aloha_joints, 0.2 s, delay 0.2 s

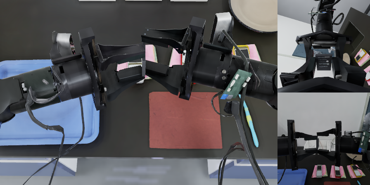R joints 21 72 -68 82 50 24, 253 -17 417, 33 94 -10, 29 0 96, 57. L joints -26 69 -68 -78 45 -29, 230 6 425, 33 -94 -10, -30 0 -96, 33. Camera 5 -2 854, 38 1 -93, 0 -100 -1
[-0.458, 1.200, -1.192, -1.360, 0.785, -0.508, 0.39, 0.372, 1.249, -1.194, 1.425, 0.871, 0.413, 0.68]

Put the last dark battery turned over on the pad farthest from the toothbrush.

[-0.458, 1.200, -1.192, -1.360, 0.786, -0.508, 0.00, 0.372, 1.249, -1.195, 1.422, 0.868, 0.415, 0.20]
